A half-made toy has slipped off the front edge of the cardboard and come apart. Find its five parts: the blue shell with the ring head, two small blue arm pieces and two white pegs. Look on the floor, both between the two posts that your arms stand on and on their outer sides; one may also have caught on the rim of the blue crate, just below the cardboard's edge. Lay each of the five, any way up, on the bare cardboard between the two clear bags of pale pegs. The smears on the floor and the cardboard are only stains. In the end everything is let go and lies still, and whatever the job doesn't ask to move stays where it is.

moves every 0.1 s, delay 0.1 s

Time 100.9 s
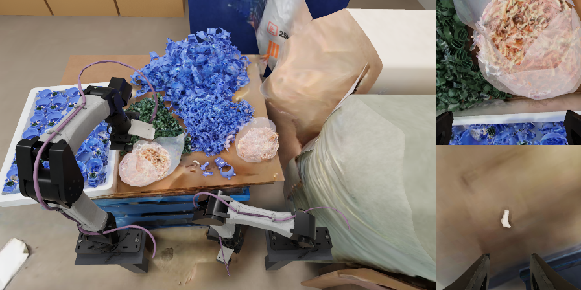C557 R524815317505600507409502542031 L428684377502599515495515401088

R499517503
R496515503501498502500
R499512502
R501510502
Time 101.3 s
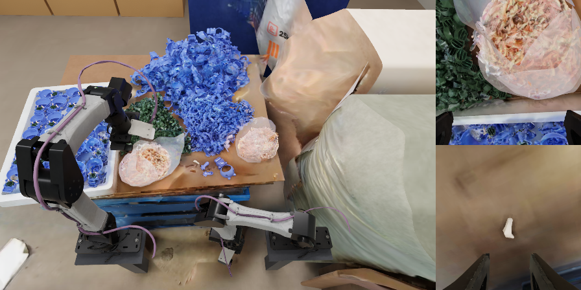C557 R524821317504600507409501541031 L428684377502599515495515401088

R501508501
R500508501
R499508501
R500508501
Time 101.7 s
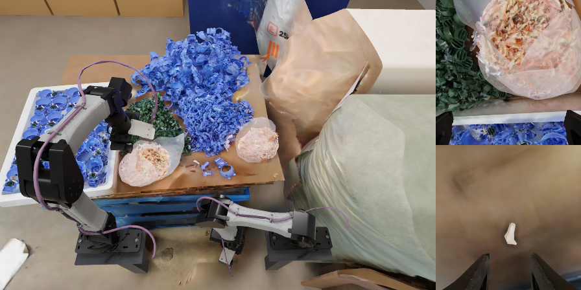C557 R525824318504600508408500540031 L428684377502599515495515401088

R500504501
hold
hold
R498499501
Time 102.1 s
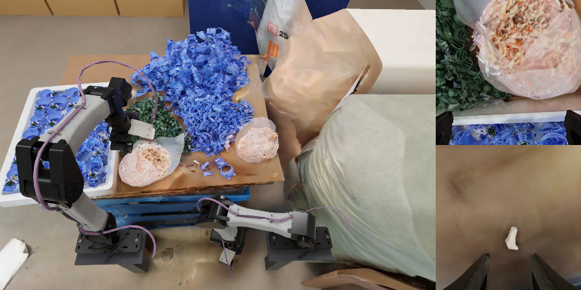C557 R526826318504600508408500540031 L428684377502599515495515401088

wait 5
R499505502
R499510502
R500514503
R505514501
R509512499
